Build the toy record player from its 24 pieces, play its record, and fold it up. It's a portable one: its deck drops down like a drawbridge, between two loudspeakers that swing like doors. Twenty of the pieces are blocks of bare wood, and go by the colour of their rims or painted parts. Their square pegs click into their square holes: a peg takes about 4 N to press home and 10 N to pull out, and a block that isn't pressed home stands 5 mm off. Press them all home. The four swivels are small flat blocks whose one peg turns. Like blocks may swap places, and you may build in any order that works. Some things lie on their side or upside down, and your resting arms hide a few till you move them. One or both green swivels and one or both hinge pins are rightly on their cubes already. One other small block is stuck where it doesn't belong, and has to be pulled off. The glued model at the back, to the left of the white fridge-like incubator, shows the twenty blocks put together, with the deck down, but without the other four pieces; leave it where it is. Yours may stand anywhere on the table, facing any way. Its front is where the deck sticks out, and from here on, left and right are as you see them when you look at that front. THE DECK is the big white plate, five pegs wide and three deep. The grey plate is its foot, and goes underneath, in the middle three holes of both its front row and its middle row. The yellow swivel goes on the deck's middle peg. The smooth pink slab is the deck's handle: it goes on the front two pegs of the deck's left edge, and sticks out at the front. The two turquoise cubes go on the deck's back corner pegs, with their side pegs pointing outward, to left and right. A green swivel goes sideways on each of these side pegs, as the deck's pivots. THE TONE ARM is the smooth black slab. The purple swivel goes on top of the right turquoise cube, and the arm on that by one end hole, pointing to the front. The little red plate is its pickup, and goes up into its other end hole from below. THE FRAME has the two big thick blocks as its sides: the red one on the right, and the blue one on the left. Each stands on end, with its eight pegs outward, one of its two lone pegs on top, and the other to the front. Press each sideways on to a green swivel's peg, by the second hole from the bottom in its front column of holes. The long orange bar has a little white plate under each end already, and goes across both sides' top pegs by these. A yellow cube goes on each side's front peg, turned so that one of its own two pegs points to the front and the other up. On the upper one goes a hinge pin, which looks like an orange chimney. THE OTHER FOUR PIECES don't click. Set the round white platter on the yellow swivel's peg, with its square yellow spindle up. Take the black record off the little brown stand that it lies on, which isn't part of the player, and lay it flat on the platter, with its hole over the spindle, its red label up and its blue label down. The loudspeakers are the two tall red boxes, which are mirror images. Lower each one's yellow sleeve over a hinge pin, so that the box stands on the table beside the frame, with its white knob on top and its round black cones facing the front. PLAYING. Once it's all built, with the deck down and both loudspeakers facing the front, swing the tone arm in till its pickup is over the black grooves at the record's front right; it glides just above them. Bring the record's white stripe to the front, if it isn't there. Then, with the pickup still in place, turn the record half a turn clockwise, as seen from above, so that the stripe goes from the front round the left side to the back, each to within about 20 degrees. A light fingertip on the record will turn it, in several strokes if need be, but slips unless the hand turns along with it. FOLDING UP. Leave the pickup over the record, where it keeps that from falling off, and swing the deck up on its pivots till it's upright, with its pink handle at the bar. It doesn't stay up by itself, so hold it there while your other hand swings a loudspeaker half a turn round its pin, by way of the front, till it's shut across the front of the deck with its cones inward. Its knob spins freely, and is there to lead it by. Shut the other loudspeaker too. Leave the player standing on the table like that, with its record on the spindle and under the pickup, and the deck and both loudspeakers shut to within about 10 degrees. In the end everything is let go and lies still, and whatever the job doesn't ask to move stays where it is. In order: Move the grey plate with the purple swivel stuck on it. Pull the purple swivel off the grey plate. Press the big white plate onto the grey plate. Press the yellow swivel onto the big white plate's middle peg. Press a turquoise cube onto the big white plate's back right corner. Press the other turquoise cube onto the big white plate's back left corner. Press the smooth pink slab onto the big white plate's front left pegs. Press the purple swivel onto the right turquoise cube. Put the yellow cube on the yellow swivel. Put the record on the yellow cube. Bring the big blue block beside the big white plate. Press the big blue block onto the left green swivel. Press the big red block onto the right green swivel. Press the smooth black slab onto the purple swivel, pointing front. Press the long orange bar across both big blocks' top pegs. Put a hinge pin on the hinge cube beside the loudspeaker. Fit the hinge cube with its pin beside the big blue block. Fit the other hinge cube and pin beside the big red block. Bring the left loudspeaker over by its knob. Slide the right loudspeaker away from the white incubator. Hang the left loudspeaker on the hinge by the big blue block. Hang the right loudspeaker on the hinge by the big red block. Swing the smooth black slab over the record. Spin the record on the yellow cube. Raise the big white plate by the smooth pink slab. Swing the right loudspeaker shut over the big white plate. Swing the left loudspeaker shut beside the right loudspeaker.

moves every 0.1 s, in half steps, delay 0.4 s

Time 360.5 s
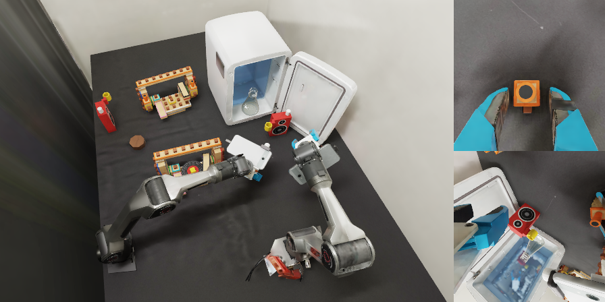C559 R581709395526575561422554467052 L534752378528587541581501442054

L497504503
hold
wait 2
L500498500500500500460
L500500500500500500460
